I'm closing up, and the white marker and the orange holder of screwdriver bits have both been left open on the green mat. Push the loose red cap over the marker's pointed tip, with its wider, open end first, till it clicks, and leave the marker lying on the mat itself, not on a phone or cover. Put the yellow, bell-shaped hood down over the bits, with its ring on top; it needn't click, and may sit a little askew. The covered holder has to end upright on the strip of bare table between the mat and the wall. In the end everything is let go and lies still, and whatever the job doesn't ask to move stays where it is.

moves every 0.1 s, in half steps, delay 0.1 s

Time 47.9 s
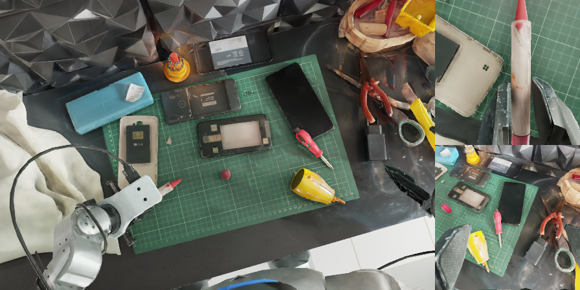C580 R567648277450560562580505560083e592643216 L468698260541587527555500416015e433657208

hold
hold
hold
R492528498500490500493
R482558497498480501493
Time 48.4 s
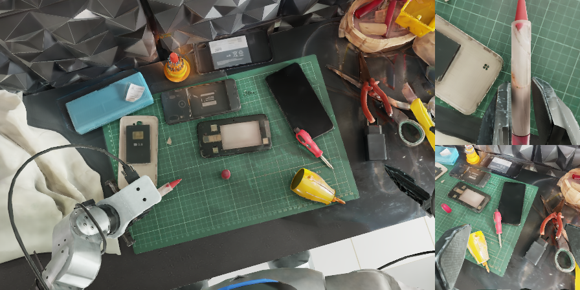C580 R566649277448560562579506561080e591644216 L468698260541587527555500416015e432657208

R480566497498478500500
R475570494499476498500
R472574489501474496500
R474568487503476497500
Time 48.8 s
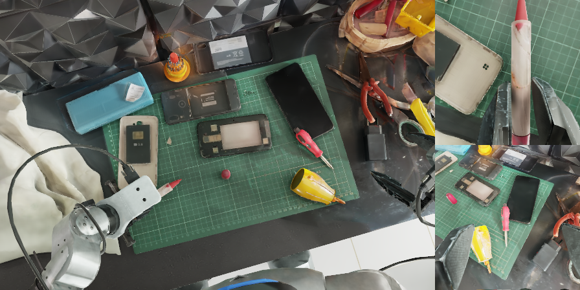C580 R562661276440559554571508570077e589649212 L468698260542587527555500416015e432657208

R471568482503476497500
R468570479503476497500
R468564479503478497500
R465562475505476497500
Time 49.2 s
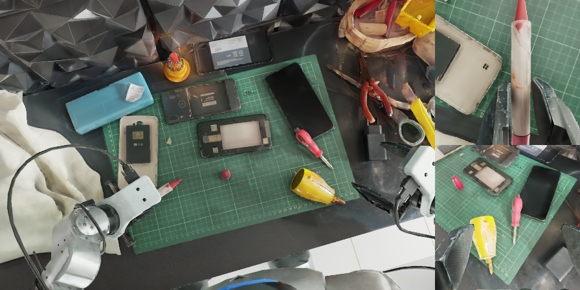C580 R558673273434558548562506578077e586655207 L468698260542587527555500416015e432657208

R464560472507478498500
R466558473507480498500
R476538481505486497500
R478530482503488497500
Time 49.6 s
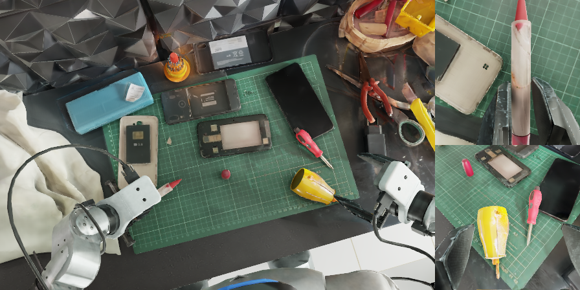C580 R553682269430557543554502584077e582659204 L468698260542587527555500416015e432657208

R480526482502490499500e493498488
R480526482502490499500
R481520485502490499500
R482516489504492499500
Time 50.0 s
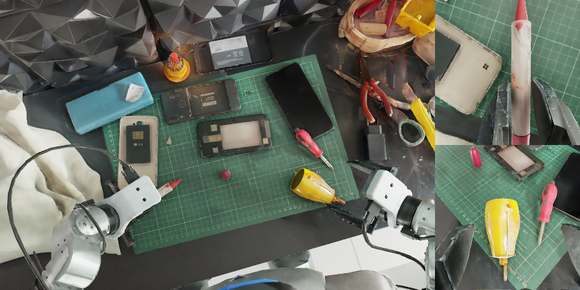C580 R550686267429558540550501587077e581659202 L468698260542587527555500416015e432657208

R486514490502494500500
R488512491
R488510491502494500500
R486508490502494499500
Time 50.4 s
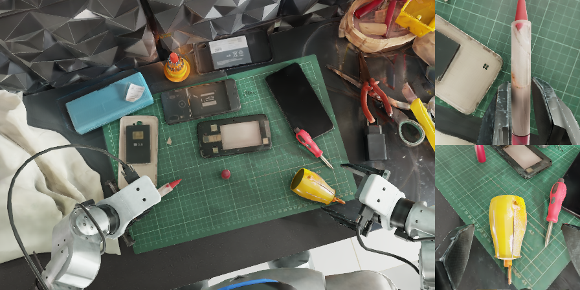C580 R549689266428558539548500588077e580660201 L468698260542587527555500416015e432657208

R488508491
R490504491
R491500496
R493498496
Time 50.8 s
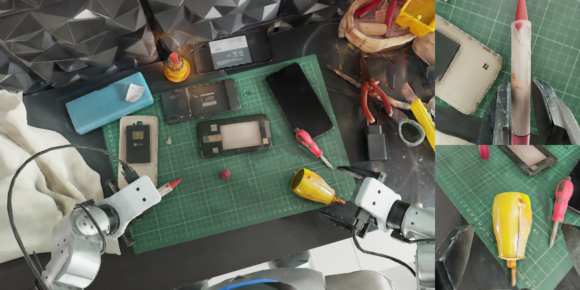C580 R549691265428558538547500588077e579660201 L468698260542587527555500416015e432657208

R493498496
R492496498
R493496496
R495498497
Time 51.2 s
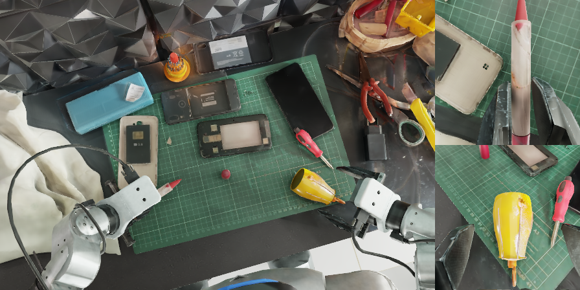C580 R548690265428558538546499589077e579660201 L468698260542587527555500416015e432657208

R496498499
hold
hold
hold
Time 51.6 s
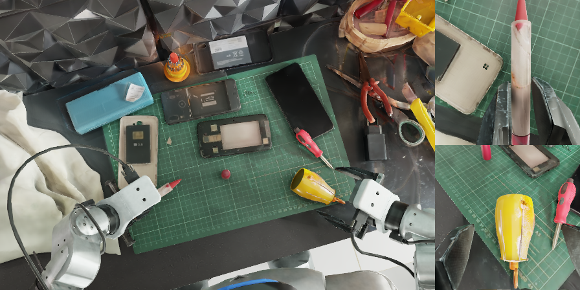C580 R548690264428558538546499589077e579661201 L468698260542587527555500416015e432657208

hold
R490514506
R481528510
R476540512
R474544512
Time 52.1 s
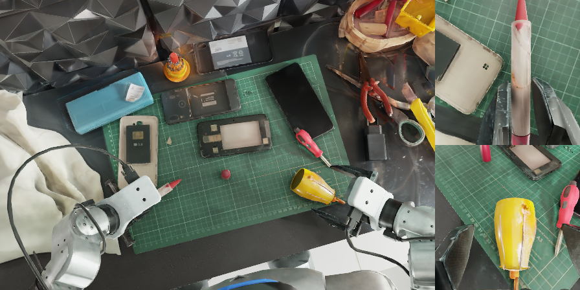C580 R545693266427557538546499589077e578662202 L468698260542587527555500416015e432657208

R477538511
R482534508499502498500
R488524505
R491518504
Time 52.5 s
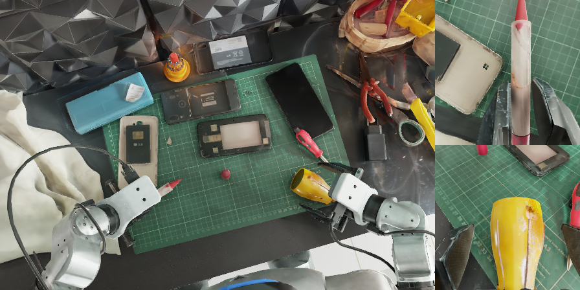C580 R541699268428558538547499588077e577665204 L468698260542587527555500416015e432657208

R493514502
R495510503
R498506501500500500460
R498502501500500500460
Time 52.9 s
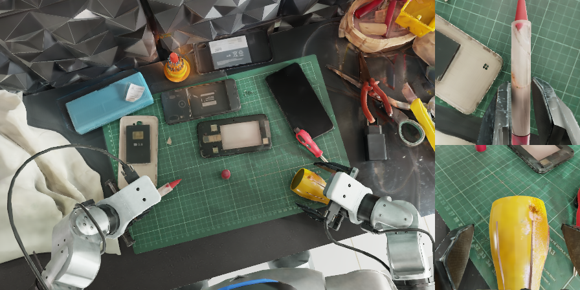C580 R541701268428558538547500588063e576666204 L468698260542587527555500416015e432657208

R498502500500500500460
R498500500500500500460
R498500500500500500460
R498500500500498500460
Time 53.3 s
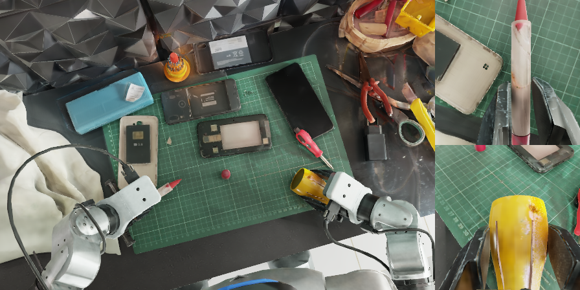C580 R540701268428558538547500588044e576666204 L468698260542587527555500416015e432657208

R498484500
R498468500
R500454500
R500452500
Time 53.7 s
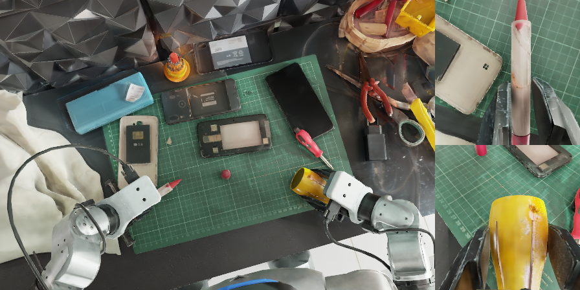C580 R540697268428558538547499588044e577666205 L468698260542587527555500416015e432657208

R500468500
R500484500
R502494499
R502496499
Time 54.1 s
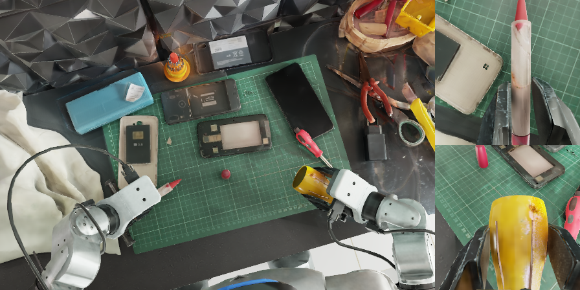C580 R540693268428558538547500588044e578665205 L468698260542587527555500416015e432657208

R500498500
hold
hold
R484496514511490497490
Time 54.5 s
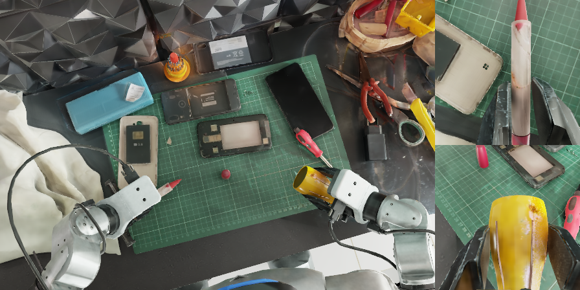C580 R540693268428558538547500588044e578665206 L468698260542587527555500416015e432657208

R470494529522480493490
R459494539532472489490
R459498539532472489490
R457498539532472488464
